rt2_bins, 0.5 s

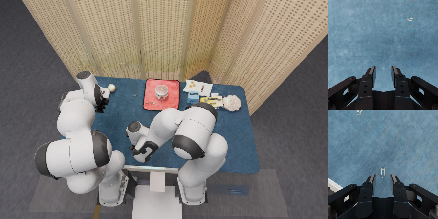R 194 89 64, 0 1 -100, 57 -82 0, 27. L 393 325 232, 0 -1 -100, -100 6 0, 28. Camera -196 -44 1231, 51 -2 -86, -1 -100 2

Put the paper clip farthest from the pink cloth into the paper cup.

0 127 128 121 128 128 128 174 128 128 128 128 128 128 170
